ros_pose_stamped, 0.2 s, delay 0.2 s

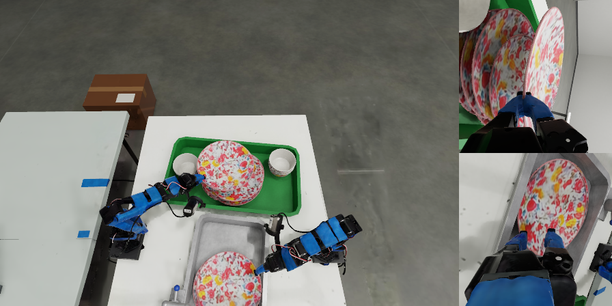R -95 -122 106, -24 51 -83, -28 78 56, 30. L 187 90 148, 58 -72 -39, 25 -30 92, 2. Camera -199 -33 934, 53 4 -85, 5 -100 -1
right_pose: {position: {x: -0.0949, y: -0.1222, z: 0.1056}, orientation: {x: 0.172, y: -0.940, z: -0.284, w: 0.075}}
right_gripper: {position: 0.0295}
left_pose: {position: {x: 0.1871, y: 0.0897, z: 0.1484}, orientation: {x: 0.786, y: 0.281, z: 0.180, w: 0.521}}
left_gripper: {position: 0.0018}

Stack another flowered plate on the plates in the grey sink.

right_pose: {position: {x: -0.0666, y: -0.1397, z: 0.1189}, orientation: {x: 0.145, y: -0.947, z: -0.280, w: 0.065}}
right_gripper: {position: 0.0299}
left_pose: {position: {x: 0.1525, y: 0.0953, z: 0.1567}, orientation: {x: 0.791, y: 0.253, z: 0.164, w: 0.532}}
left_gripper: {position: 0.0000}
